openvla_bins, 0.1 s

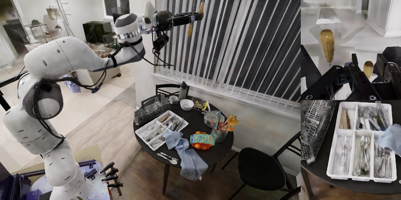R 186 -316 577, 92 6 -38, 35 -57 74, 37. Camera 1229, 0 -79 -61

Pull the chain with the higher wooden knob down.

120 128 131 128 128 128 104
